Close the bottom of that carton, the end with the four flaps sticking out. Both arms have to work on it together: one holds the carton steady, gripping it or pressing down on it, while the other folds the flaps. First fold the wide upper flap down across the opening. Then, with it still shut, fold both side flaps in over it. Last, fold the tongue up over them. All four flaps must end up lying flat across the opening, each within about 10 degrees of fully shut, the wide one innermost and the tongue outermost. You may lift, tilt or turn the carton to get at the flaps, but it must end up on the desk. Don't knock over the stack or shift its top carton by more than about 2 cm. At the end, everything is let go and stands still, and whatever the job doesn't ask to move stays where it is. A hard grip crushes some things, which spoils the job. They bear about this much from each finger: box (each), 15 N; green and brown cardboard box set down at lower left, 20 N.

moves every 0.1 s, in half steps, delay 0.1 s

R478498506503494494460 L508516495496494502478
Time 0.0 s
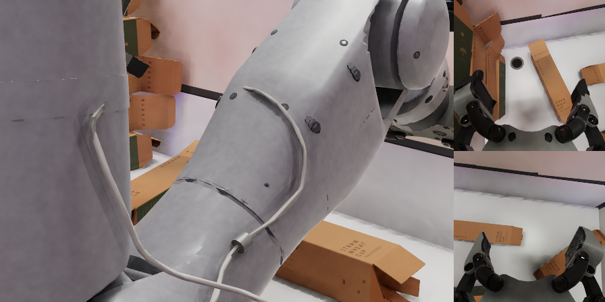C519 R556559427548557567582496443121e478556328 L463557509563559551562502421121e374552425

R459498511505490490460 L513532491491488507478
R437502515505486486460 L524546480487486509486
R427500518507482483460 L528550480487484509500
R439504513505486488460 L525540482489488507500
R443506513505486488460 L523540484489488509500
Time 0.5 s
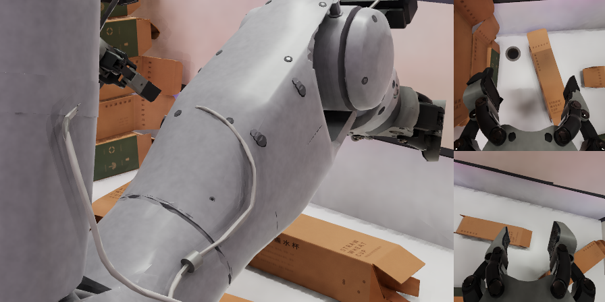C519 R543558431547546575587488453048e472554321 L467568506551568552572500430099e381553423

R433502518507484483460 L525548484487482511500
R443504513505486488466 L525540482489488507500
R441504511505486490481 L525538482489488507500
R443500513505486486500 L519542486489484509500
R443504513503486488500 L525538484489488507500
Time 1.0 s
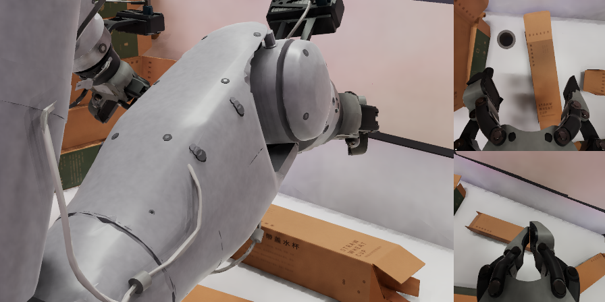C519 R527557436542534584590478464000e467551313 L472580502536578551582499442099e390553422

R466504507502492494500 L513520491494494504500
R472502504502494496500 L511516493496496502500
R472498506503494494500 L509520493494492502500
R472500506503494494500 L511520493494492504500
R478502506502494494500 L509514493496496504500
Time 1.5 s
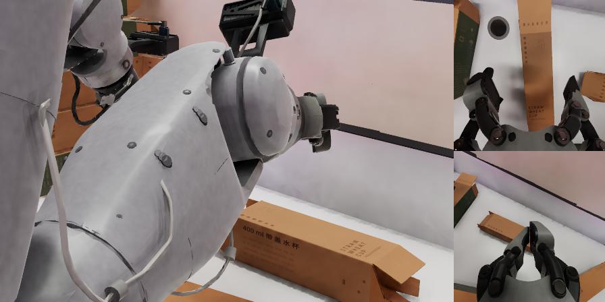C519 R521556437539529587591474468000e466550310 L474585501531581549585500447099e394552422

R480504504502496496500 L508510495496496502500e503500514
R482502503502496496500 L506510496e501500514
R484504503 L506510498498498502500
R486502503500496496500 L506512496496496502500
R484502503 L508510497
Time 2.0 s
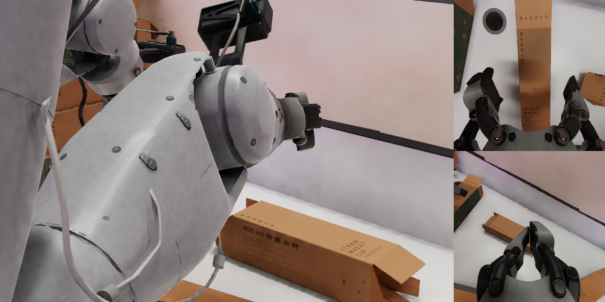C519 R517556439538526589591471470000e466549309 L476588499528583548587500450099e396552423

R490504501500498498500 L506504498
R494502500
Le499500510
Le499500510
hold
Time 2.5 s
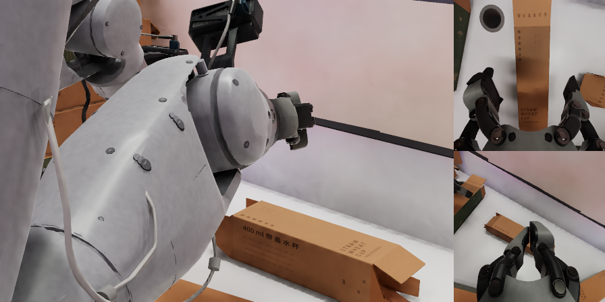C519 R516557439537526589591470471000e466549308 L476588499527583548587500450099e397552424

hold
hold
L504516502498500502495
L506530505496500502495
L502526504498498502494
L500520504498498502494
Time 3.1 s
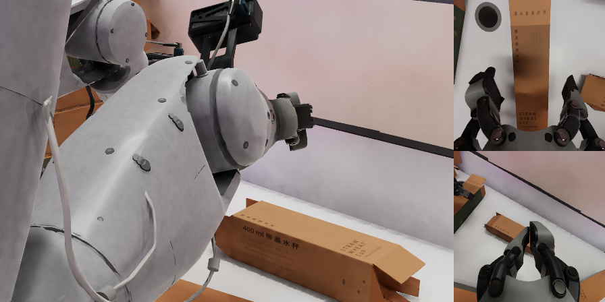C519 R516557439537526589591470471000e466549308 L477592500526584547587500451094e397552425

L500520502498500500494
L500520502498500500494
L498520502498500502494e493500515
L498514502498500502494e491502517
L498510504500500500494
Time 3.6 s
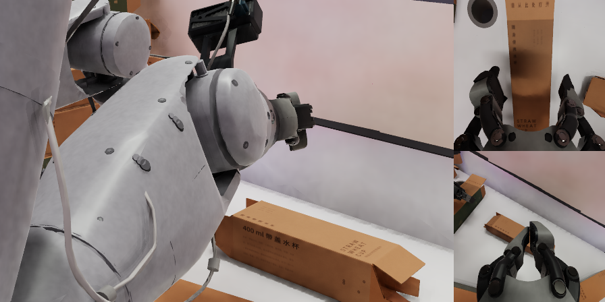C519 R516557439537526589591470471000e466549308 L477596500526586545587500451083e397552426

L500514500500500500494
L498518500500500502494
L498512500498500502494
L498506500498500500494
L498502502500500500494
